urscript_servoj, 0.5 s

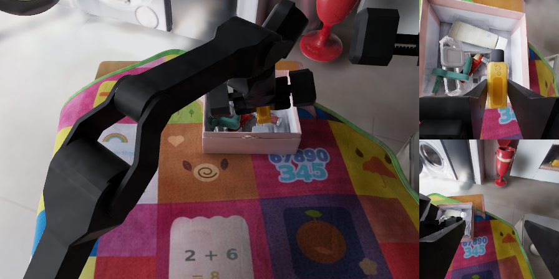R joints -10 70 75 -43 -1 -1, 351 -290 303, 78 -12 -61, -15 -99 0, 86. L joints -41 136 125 -50 -6 -38, 445 -132 99, 42 -22 -88, -7 -97 21, 22. Camera -18 -5 572, 63 -3 -78, -5 -100 0
servoj([-0.1688, 1.2183, 1.3172, -0.7581, -0.0131, -0.0139]) # right
rq_move(0) # right
servoj([-0.7144, 2.3820, 2.1747, -0.8810, -0.1086, -0.6650]) # left
rq_move(188) # left

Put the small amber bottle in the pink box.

rq_move(1) # right
servoj([-0.7135, 2.4281, 2.1408, -0.8387, -0.1067, -0.6676]) # left
rq_move(255) # left
